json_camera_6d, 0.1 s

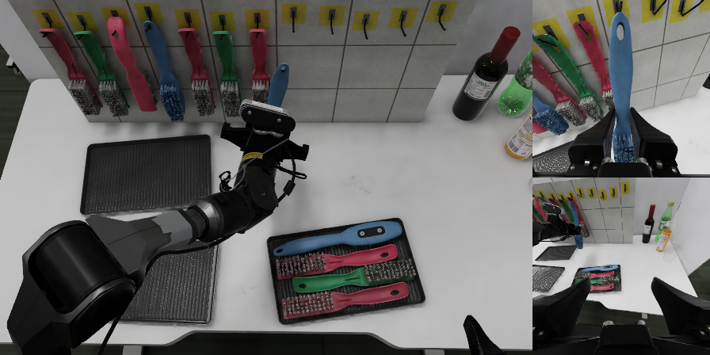R 304 180 565, -12 -55 83, 99 -6 11, 99. L 9 -106 804, 15 -66 73, 96 27 4, 22. Camera 853, -3 -46 -89
{"right": {"position": [0.304, 0.180, 0.565], "rotation": [0.011, -0.832, -0.555, 0.993, -0.057, 0.105], "gripper": 0.099}, "left": {"position": [0.009, -0.106, 0.804], "rotation": [0.222, -0.701, -0.677, 0.963, 0.267, 0.039], "gripper": 0.022}}

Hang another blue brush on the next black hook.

{"right": {"position": [0.305, 0.180, 0.565], "rotation": [0.010, -0.832, -0.555, 0.993, -0.057, 0.104], "gripper": 0.099}, "left": {"position": [0.031, -0.137, 0.781], "rotation": [0.040, -0.693, -0.720, 0.998, 0.063, -0.005], "gripper": 0.000}}
